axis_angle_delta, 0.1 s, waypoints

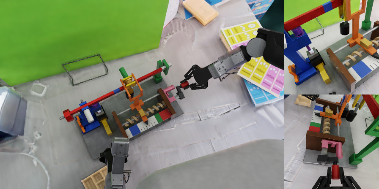R 390 -192 81, 1 83 -55, 95 16 26, 17. L 270 114 50, 75 -12 -65, -32 -93 -20, 0. Camera 117 64 928, 32 -11 -94, -32 -95 0

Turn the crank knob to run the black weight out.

right position: 0.0 -0.2 -2.1; rotation: -0.70 0.69 -0.20 0.4; gripper: 1.4
left position: 0.0 0.0 -0.1; rotation: 0.00 0.80 -0.60 0.6
